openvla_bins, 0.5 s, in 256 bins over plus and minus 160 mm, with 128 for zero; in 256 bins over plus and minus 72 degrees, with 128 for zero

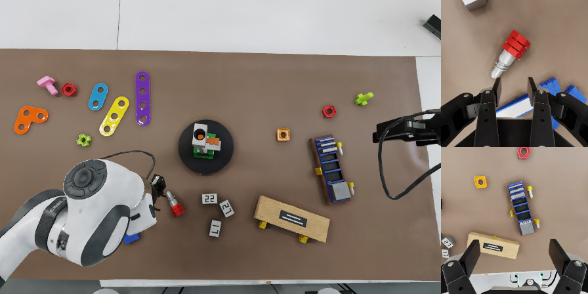R 358 -14 448, -3 16 99, 100 9 2, 88. L -189 170 675, 9 35 93, -36 89 -30, 40. Camera 765, 2 -16 -99

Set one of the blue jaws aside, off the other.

128 128 128 128 128 128 255 102 134 125 129 106 69 117
